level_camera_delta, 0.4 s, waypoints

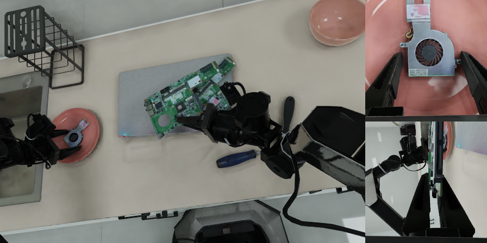R -107 586 212, -95 17 28, 16 98 -6, 5. L -467 702 217, 46 77 44, 70 -2 -71, 65. Camera 720, -17 93 34, 98 18 0

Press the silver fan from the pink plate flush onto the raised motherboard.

R500501500501500499495 L500488500499501500501
